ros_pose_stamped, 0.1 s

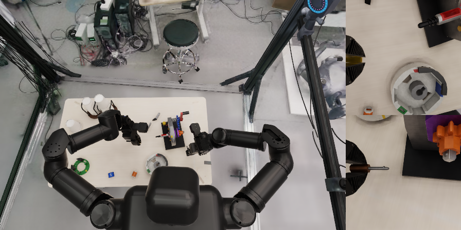R 299 -99 56, -6 29 -96, 23 -93 -29, 12. L 358 210 84, -27 -25 -93, -95 19 23, 8. Camera 48 -5 1288, 38 0 -93, 0 -100 -1
right_pose: {position: {x: 0.2991, y: -0.0989, z: 0.0565}, orientation: {x: -0.982, y: -0.120, z: 0.015, w: 0.147}}
right_gripper: {position: 0.0125}
left_pose: {position: {x: 0.3582, y: 0.2101, z: 0.0836}, orientation: {x: 0.635, y: -0.749, z: 0.008, w: 0.189}}
left_gripper: {position: 0.0078}

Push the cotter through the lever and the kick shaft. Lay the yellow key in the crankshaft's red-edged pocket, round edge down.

right_pose: {position: {x: 0.3326, y: -0.1104, z: 0.0736}, orientation: {x: -0.977, y: -0.112, z: 0.013, w: 0.181}}
right_gripper: {position: 0.0000}
left_pose: {position: {x: 0.3741, y: 0.1802, z: 0.1033}, orientation: {x: 0.655, y: -0.729, z: -0.006, w: 0.200}}
left_gripper: {position: 0.0000}
